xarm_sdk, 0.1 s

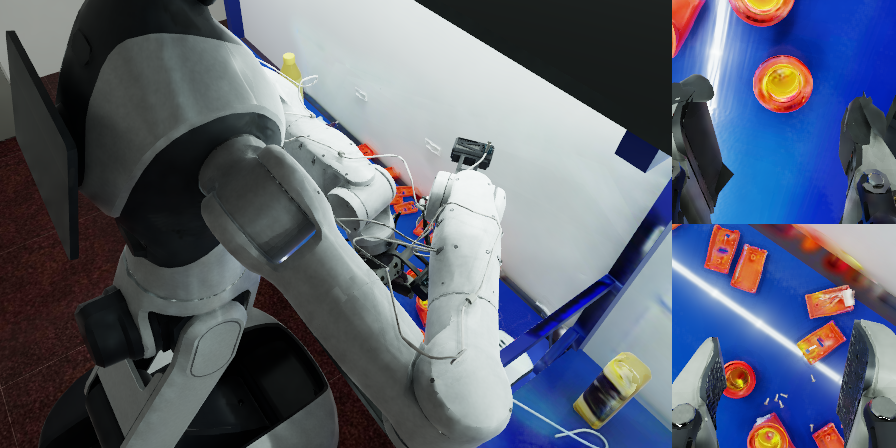R 408 -219 201, 54 38 -75, 57 -82 0, 58. L 216 -251 98, 8 -33 -94, -97 -25 1, 57. Camera -170 -635 941, 37 54 -75, 82 -57 0
right.set_servo_cartesian([408.0, -219.3, 200.7, -179.7, -41.6, 34.8])
right.set_gripper_position(409)
left.set_servo_cartesian([216.5, -250.8, 97.6, 179.6, -20.0, -75.4])
left.set_gripper_position(405)

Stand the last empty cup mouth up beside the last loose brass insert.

right.set_servo_cartesian([407.8, -219.2, 200.7, -179.7, -41.7, 34.8])
right.set_gripper_position(414)
left.set_servo_cartesian([217.1, -249.1, 96.3, 179.7, -19.8, -75.3])
left.set_gripper_position(407)
